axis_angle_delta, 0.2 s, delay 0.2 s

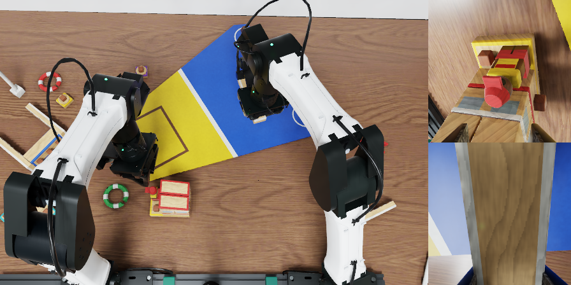R 391 -89 103, -1 -1 -100, 29 -96 1, 31. L 228 165 120, -35 -19 -92, 93 -23 -30, 33. Camera 15 40 893, 36 -3 -93, 0 -100 3

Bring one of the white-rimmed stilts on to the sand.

right position: -4.0 8.8 -6.2; rotation: -0.01 0.09 1.00 13.3; gripper: 0.0
left rotation: -0.67 0.64 0.39 0.1; gripper: 3.4
